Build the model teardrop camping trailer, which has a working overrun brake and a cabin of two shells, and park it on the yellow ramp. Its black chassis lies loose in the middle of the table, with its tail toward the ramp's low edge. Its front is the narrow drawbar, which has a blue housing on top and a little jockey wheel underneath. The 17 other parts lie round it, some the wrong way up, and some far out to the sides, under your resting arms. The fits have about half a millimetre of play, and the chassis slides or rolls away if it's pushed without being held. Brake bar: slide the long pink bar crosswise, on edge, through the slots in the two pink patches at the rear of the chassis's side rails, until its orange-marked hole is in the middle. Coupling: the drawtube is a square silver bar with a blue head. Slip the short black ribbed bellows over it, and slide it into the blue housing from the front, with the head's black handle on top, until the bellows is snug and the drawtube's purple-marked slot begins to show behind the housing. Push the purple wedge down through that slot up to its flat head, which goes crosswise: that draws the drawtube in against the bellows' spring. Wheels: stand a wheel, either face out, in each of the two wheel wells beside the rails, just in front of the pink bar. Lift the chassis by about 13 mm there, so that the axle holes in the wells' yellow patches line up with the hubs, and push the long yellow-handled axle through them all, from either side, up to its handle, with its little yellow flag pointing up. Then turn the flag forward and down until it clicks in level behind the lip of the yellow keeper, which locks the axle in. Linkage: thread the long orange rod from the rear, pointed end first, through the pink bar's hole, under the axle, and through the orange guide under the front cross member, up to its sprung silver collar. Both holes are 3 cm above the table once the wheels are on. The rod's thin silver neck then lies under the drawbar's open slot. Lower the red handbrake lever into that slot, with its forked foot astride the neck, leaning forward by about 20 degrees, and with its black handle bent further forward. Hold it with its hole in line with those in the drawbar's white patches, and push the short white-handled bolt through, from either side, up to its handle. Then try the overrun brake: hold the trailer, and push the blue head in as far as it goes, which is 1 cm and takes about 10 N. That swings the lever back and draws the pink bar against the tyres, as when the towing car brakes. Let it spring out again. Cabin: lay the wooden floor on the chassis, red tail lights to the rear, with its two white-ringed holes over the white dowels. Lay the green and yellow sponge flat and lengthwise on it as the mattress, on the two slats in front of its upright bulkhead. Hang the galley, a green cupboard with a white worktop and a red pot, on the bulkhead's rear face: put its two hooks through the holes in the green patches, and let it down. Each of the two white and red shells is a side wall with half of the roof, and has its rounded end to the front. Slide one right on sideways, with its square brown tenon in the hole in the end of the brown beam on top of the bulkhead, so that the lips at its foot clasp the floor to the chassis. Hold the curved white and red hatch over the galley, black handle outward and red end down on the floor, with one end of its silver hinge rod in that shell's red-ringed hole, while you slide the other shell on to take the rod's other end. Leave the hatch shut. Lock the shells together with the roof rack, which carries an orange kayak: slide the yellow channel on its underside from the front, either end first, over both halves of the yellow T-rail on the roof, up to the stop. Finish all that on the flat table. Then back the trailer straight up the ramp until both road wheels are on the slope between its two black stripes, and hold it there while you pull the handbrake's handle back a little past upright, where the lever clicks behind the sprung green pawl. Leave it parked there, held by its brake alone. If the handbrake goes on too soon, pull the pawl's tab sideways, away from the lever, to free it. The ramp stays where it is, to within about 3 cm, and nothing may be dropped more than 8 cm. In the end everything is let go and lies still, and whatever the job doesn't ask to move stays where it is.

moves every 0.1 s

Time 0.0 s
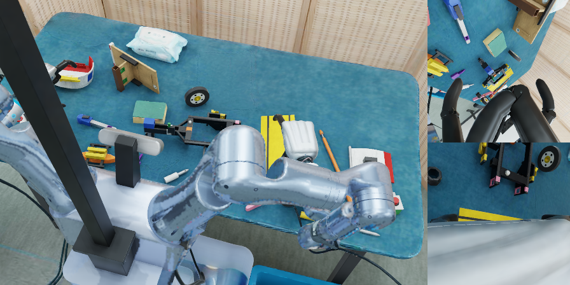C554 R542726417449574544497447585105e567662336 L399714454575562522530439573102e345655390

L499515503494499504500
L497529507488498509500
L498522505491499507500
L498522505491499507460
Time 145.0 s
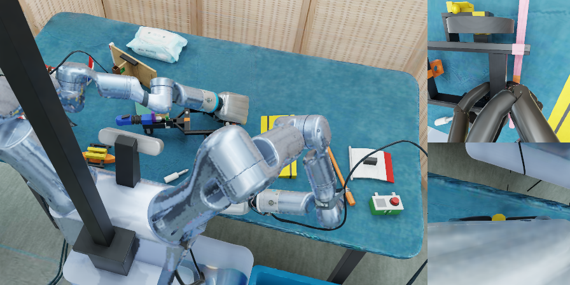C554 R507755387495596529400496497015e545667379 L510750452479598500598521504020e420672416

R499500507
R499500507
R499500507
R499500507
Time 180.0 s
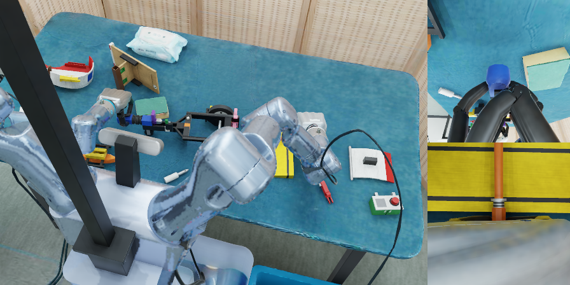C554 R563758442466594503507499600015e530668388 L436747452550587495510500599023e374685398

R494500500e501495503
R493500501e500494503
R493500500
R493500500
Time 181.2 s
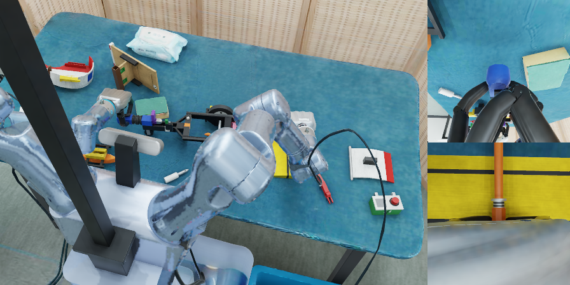C554 R555758442466594504507499600015e526665391 L436747452550587495510500599023e374685398

R493500500
R494500500
R496500501
R495500501
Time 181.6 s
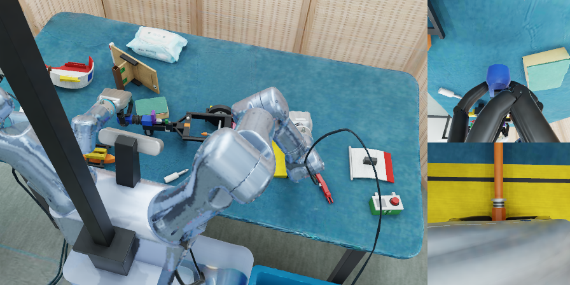C554 R553758442466594503507499600015e525664392 L436747452550587495510500599023e374685398

R494500500
R493500500
R493500501
R493500501
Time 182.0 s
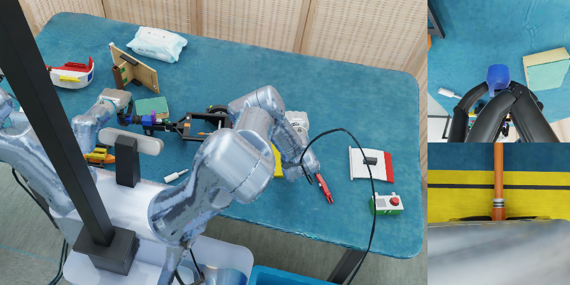C554 R550758443466594503507499600015e523663392 L436747452550587495510500599023e374685398

R492500501e500495502
R493500501e501495502
R495500500
R496500500
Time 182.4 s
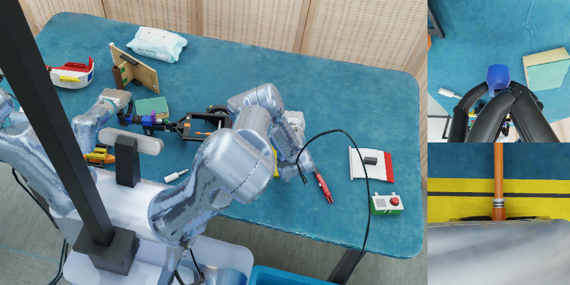C554 R548758443466594503507499600015e523662393 L436747452550587495510500599023e374685398

R495500500
R493499501
R493500501
R492500501
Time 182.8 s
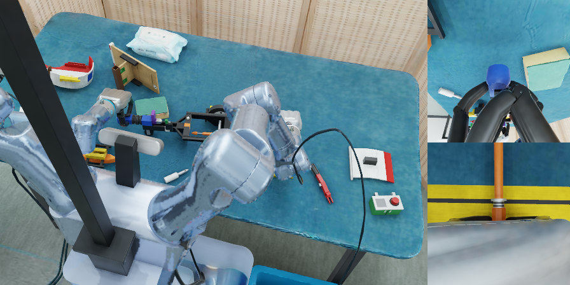C554 R545758443466594503507499600015e521662394 L436747452550587495510500599023e374685398

R492500500
R493500500e501495502
R496500501e504495501
R496500500
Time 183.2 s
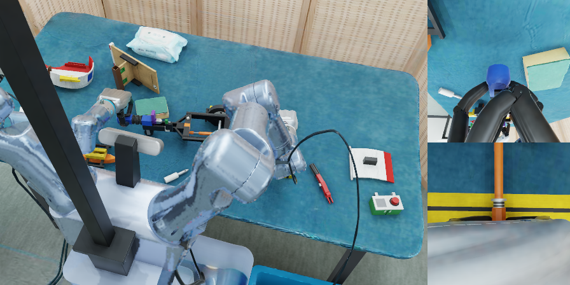C554 R543758443466594504507498600015e521661394 L436747452550587495510500599023e374685398

R495500499
R493500500
R491500501
R490500501
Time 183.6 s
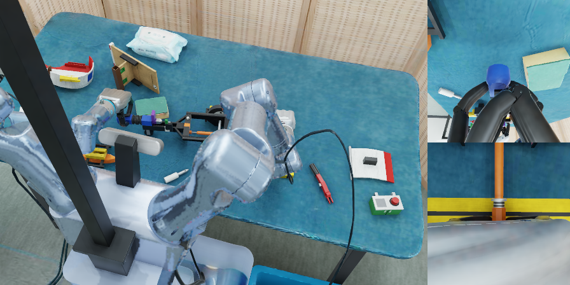C554 R541757443466594504507499600015e519660395 L436747452549587495510500599023e374685398

R491501500
R491501500
R494501500
R494501500
